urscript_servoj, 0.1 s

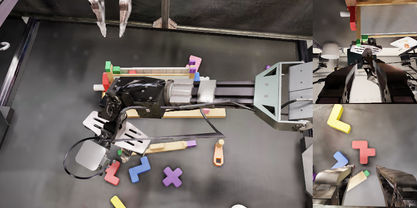R joints -6 42 -22 20 67 -83, -8 79 41, -32 12 -94, 34 94 0, 40. L joints 47 33 -32 -42 116 -62, 209 98 237, -77 -9 -64, 9 -100 3, 27. Camera -168 -42 699, 42 5 -90, 11 -99 -1
servoj([-0.1032, 0.7414, -0.3923, 0.3428, 1.1619, -1.4400]) # right
rq_move(115) # right
servoj([0.8202, 0.5728, -0.5524, -0.7288, 2.0258, -1.0875]) # left
rq_move(159) # left

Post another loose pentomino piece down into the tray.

servoj([-0.0971, 0.7599, -0.3796, 0.3451, 1.1398, -1.4421]) # right
rq_move(113) # right
rq_move(157) # left
